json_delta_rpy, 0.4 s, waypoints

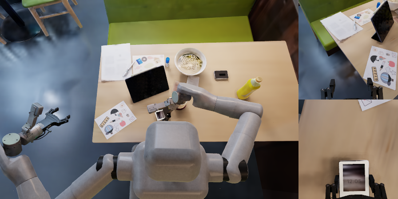R 322 -1 40, -9 33 -94, 96 29 1, 62. L 259 523 236, 70 -42 -58, -51 -86 1, 70. Camera -23 58 1188, 36 2 -93, 1 -100 -2

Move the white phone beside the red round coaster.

{"right": {"position": {"x": -37.5, "y": -21.9, "z": -18.8}, "rotation": {"roll": 0.0, "pitch": 0.6, "yaw": -2.1}, "grip": 0.30}}
